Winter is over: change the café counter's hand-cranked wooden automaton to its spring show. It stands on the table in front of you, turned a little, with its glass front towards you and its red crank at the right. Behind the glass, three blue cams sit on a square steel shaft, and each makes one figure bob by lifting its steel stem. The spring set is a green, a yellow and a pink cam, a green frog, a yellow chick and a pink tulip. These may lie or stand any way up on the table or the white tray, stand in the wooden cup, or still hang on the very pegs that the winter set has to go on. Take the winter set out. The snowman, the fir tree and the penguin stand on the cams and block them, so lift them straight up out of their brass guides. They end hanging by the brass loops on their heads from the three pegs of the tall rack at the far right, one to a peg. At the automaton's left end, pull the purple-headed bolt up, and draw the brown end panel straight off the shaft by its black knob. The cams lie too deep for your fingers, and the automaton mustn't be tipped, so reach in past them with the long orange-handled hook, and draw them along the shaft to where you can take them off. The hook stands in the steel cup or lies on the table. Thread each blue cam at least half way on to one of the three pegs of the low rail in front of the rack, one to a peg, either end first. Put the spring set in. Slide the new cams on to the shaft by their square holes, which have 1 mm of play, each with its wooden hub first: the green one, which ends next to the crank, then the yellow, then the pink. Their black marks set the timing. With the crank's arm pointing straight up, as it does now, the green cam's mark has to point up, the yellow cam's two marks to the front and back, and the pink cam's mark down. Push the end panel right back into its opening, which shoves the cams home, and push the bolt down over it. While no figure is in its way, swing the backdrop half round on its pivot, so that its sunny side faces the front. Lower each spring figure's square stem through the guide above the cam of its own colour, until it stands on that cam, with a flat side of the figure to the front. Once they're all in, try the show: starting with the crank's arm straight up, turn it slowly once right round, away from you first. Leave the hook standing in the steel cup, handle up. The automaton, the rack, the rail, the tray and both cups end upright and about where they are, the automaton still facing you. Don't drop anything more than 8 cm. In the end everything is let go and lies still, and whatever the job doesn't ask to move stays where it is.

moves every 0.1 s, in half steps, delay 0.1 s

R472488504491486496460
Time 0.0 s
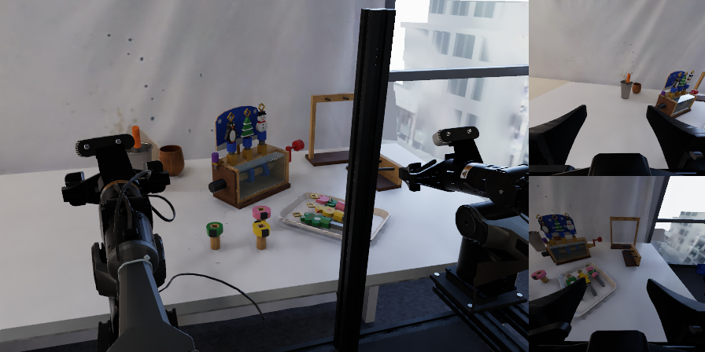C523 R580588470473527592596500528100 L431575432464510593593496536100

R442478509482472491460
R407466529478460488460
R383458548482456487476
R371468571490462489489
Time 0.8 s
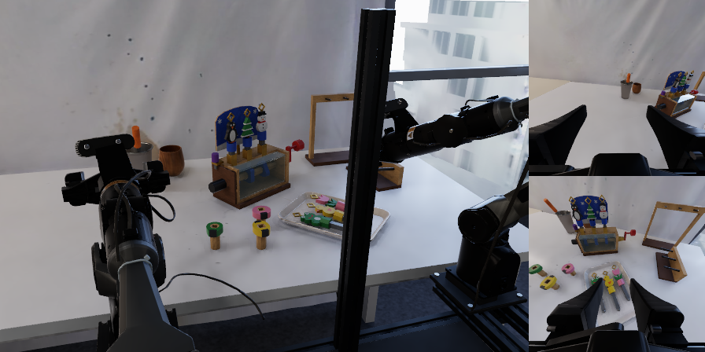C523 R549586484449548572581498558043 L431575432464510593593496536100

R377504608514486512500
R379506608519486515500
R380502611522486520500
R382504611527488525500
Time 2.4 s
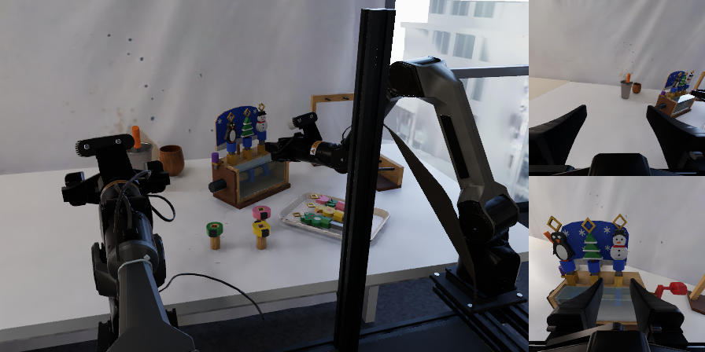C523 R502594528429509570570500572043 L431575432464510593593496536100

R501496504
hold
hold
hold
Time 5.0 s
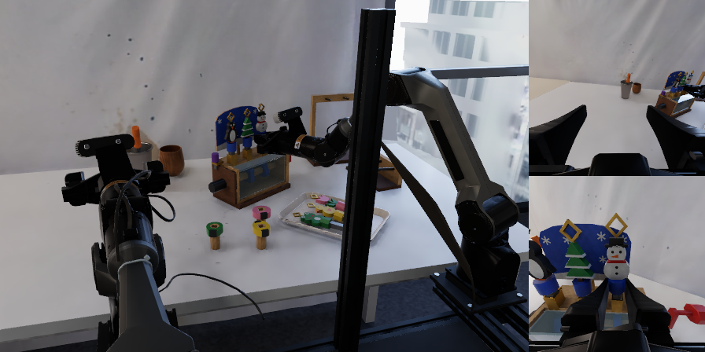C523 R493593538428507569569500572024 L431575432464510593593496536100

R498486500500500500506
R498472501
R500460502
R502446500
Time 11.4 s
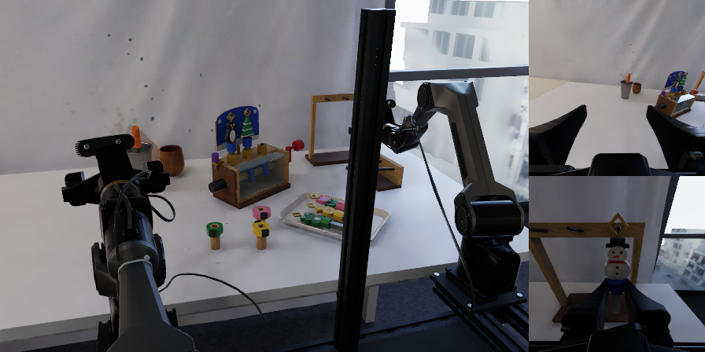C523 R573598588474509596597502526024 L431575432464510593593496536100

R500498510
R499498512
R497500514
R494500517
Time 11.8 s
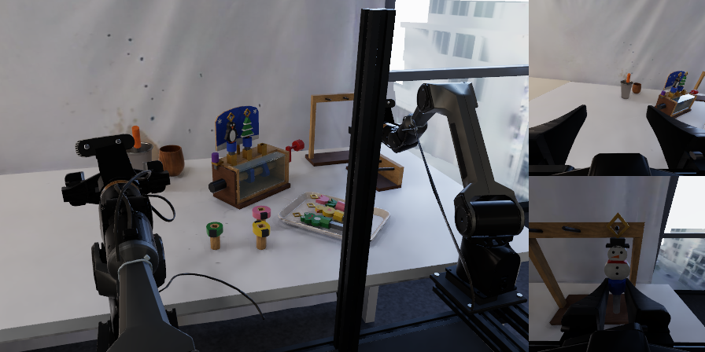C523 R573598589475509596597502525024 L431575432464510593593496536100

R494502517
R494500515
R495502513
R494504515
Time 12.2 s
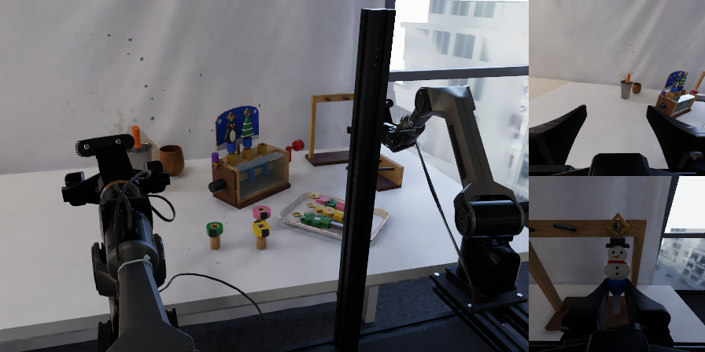C523 R573599592475509596597502525024 L431575432464510593593496536100

R492504515
R493504513
R496502507
R497500503
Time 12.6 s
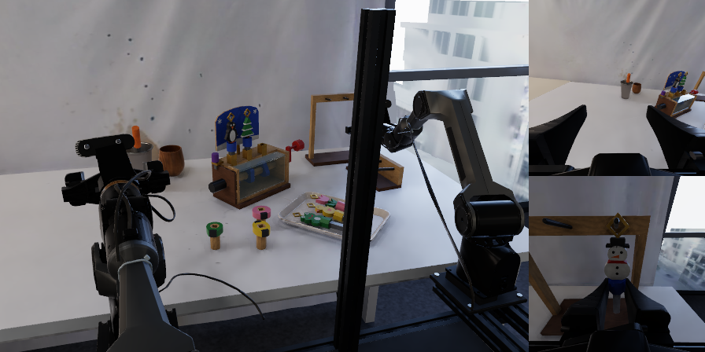C523 R572600594475509596597503525024 L431575432464510593593496536100

hold
hold
R500500502500498498516
R500500500500498498516
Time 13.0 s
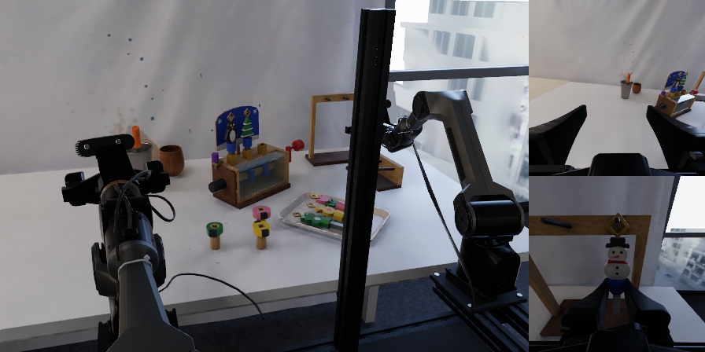C523 R572600594475509596597503525026 L431575432464510593593496536100

R500500500500498498511
hold
hold
R504502501
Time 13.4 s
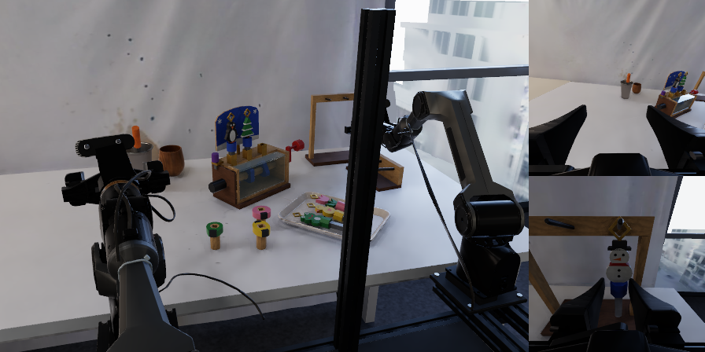C523 R571600594474508596596502526039 L431575432464510593593497536100

R504502501
R511500482500502502500
R517498465
R509496436
R497482419502498500500
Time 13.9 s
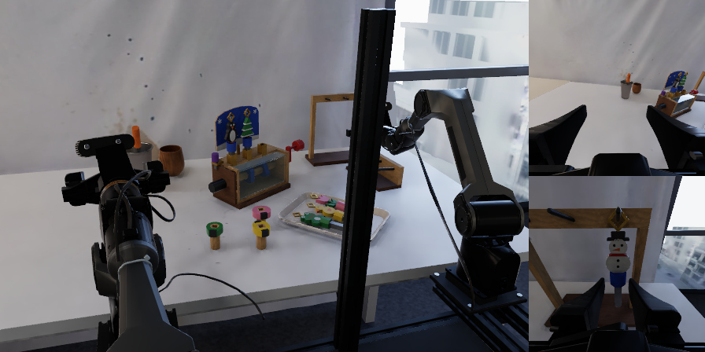C523 R572602591474511596596503526039 L431575432464510593593497536100

R456476411500492500500
R419474410498486500500
R390476409496482501500
R374480408498480500500
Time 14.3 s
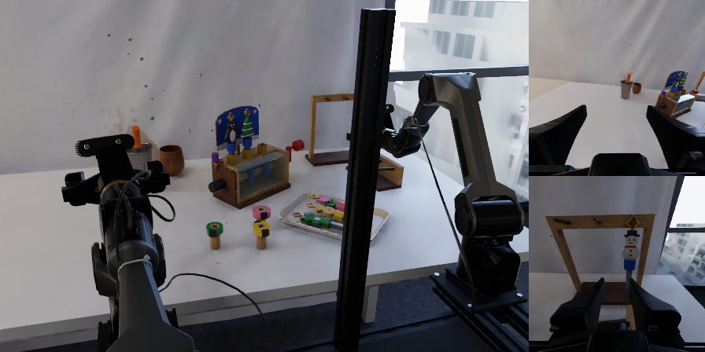C523 R567601577470513594595504530039 L431575432464510593593497536100

R376482408500480500500
R381482407502480500500
R385482408502482500500
R386482408504482501500
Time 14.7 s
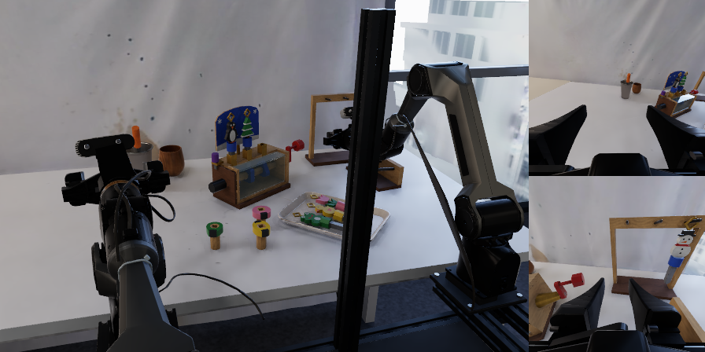C523 R545599561458516589591504542039 L431575432464510593593497536100

R385482408506482501500
R386482408508482502500
R386480408508480502500
R386480408508480502500
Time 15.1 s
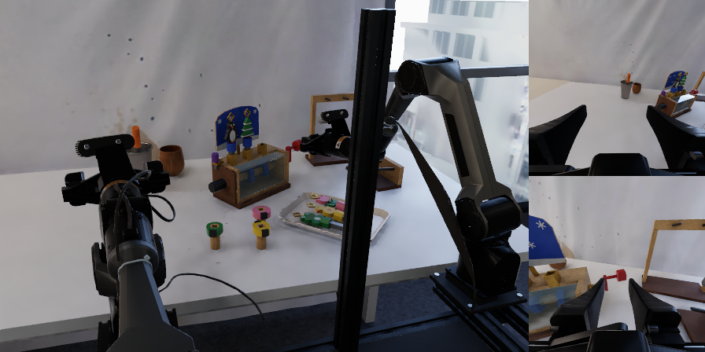C523 R525598546448514584585504552039 L431575432464510593593497536100

R389482407510478502500
R389484407510478502500
R398484413508478502500
R406484419507480504500
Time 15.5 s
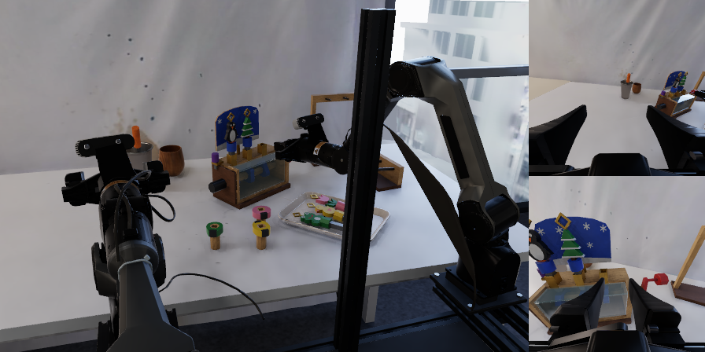C523 R506596530437510577577503564039 L431575432464510593593497536100

R429488437505484503500
R445486454505488503500
R469490476504494501500
R486494490
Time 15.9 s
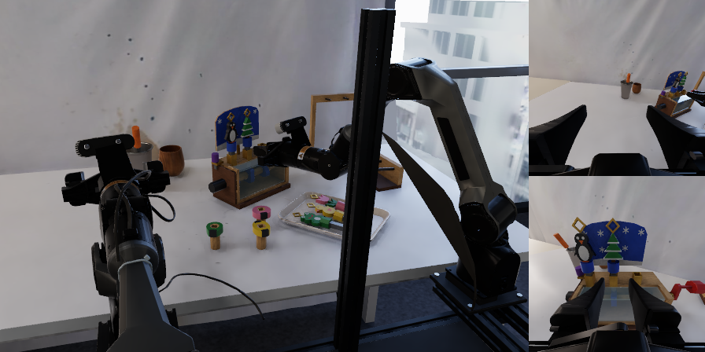C523 R494595520429508570570502571039 L431575432464510593593497536100

R497498497
hold
hold
hold
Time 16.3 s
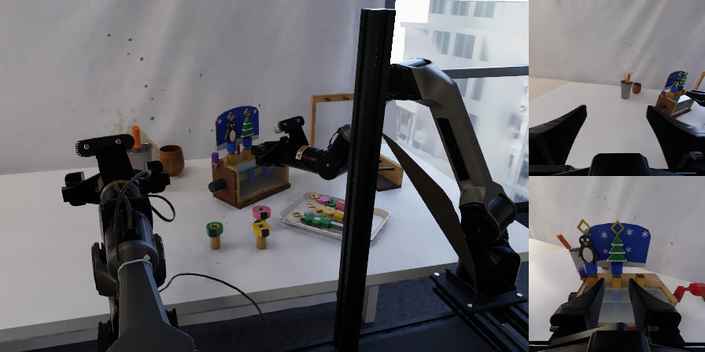C523 R493594519429507570570502571039 L431575432464510593593497536100

hold
hold
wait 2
R484500515
R470502532
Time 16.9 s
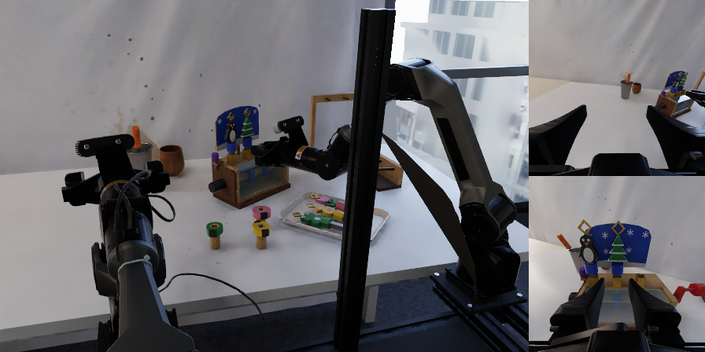C523 R492594519429507570570501571039 L431575432464510593593497536100

R463504540
R466508539
R471510534
R476510531
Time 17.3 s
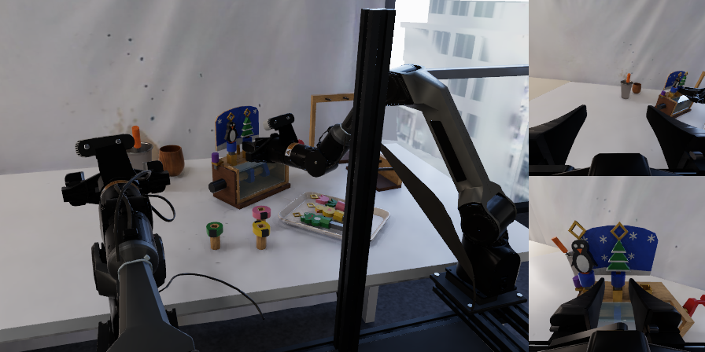C523 R486593525429505570570502571039 L431575432464510593593497536100

R487510521
R495510511
R502510507
R503508505
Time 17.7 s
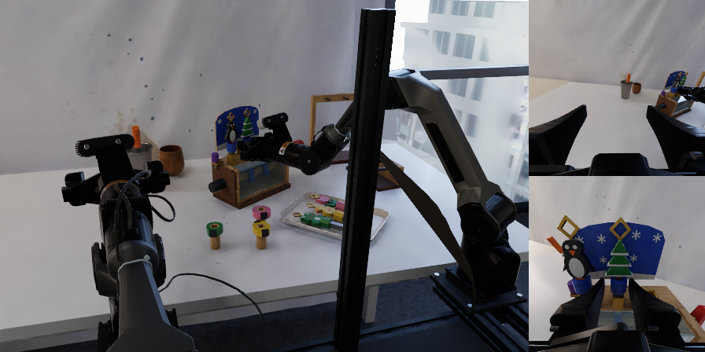C523 R483594528429506570570502571039 L431575432464510593593497536100

R503506505499500498495
R503506505499500498495
R503504505500500500492
R503504505500500500492
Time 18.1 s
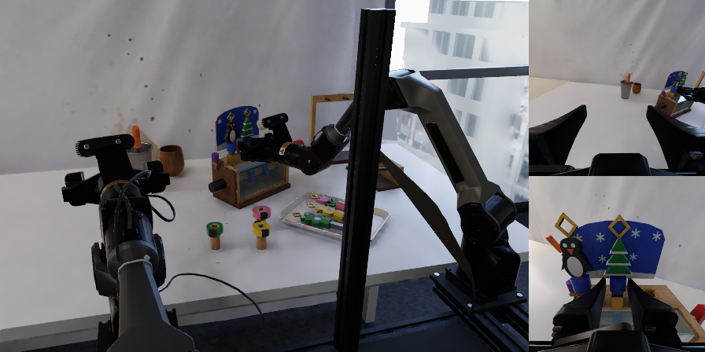C523 R484595528429507570570502571033 L431575432464510593593497536100

R501502502500500500492
R500498500500500500492
R500498500500500500492
R502498500500500500492
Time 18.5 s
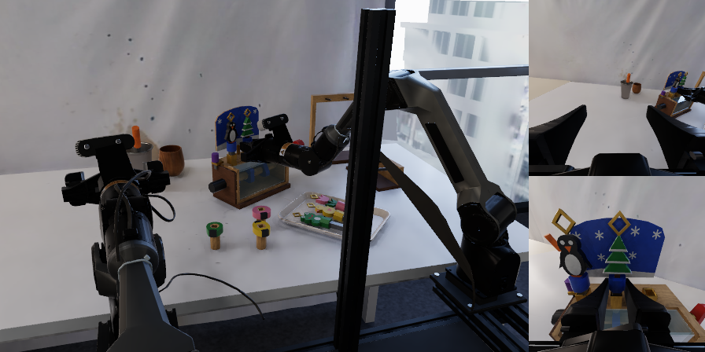C523 R484595528429507570570501571024 L431575432464510593593497536100

R502498500500500502495
R500498500500500500495
R500484502500500500506
R500468502
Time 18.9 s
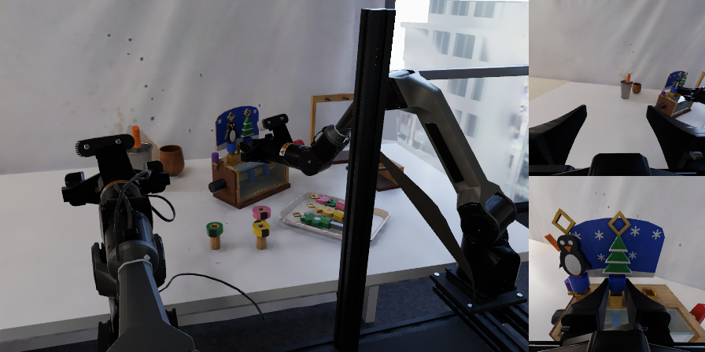C523 R484595528429507570570501571024 L431575432464510593593497536100

R500454502
R500440500
R500422500
R500412500505500505500
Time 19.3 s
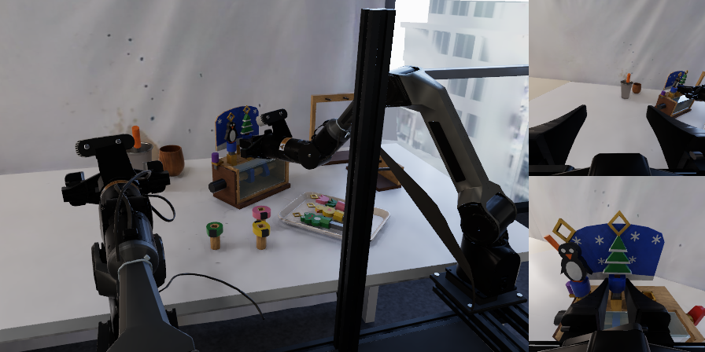C523 R484592528429510570570501571024 L431575432464510593593497536100

R500406500505500505500
R500400498505500505500
R500424498
R500448498
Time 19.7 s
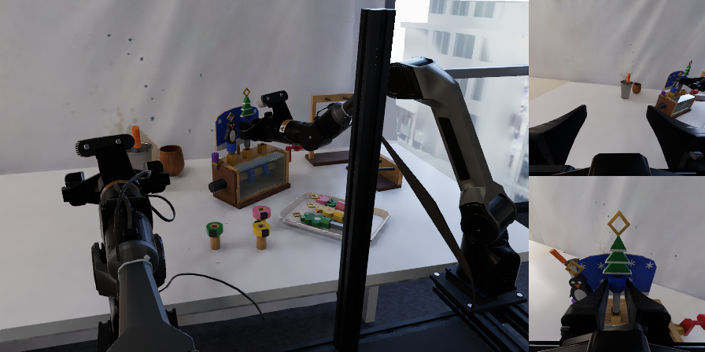C523 R484580529429509570570502571024 L431575432464510593593497536100

R500472498
R499482498
R499480496
R499480496
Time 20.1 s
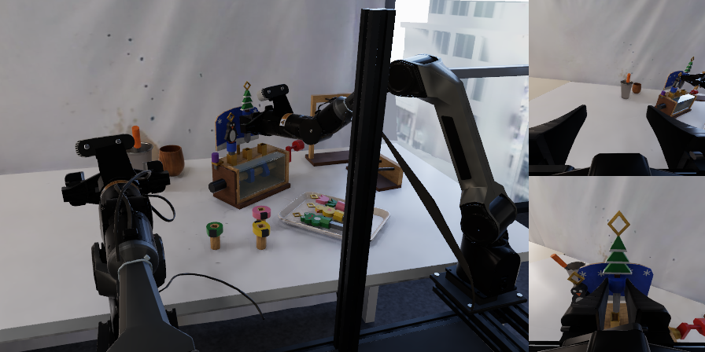C523 R484578529429509570571502571024 L431575432464510593593497536100

R499480496
R499486498
R497492497
R497496497
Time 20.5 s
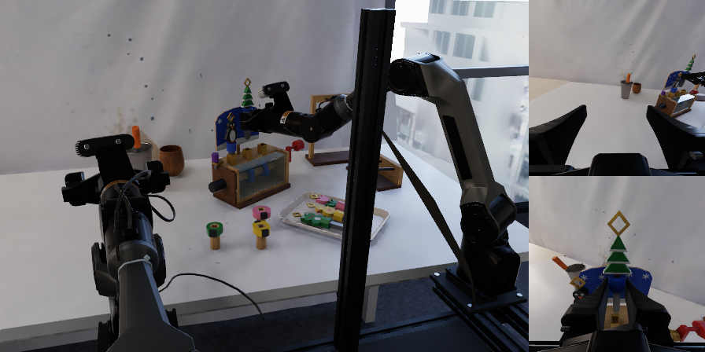C523 R484576529429507570571502571024 L431575432464510593593497536100

R499498498
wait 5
R527498517502504500490
R557496537504510501490
R595504556504516501490
R621516571502522500490
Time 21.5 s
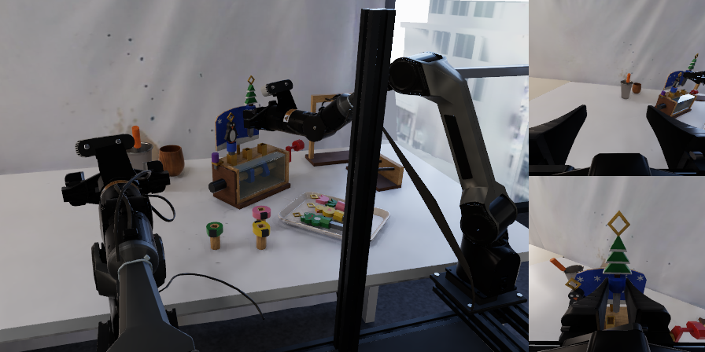C523 R488574532431505572572501570024 L431575432464510593593497536100

R632528575499526498490
R632536575497526497490
R628540573495526497490
R626540572497526497490
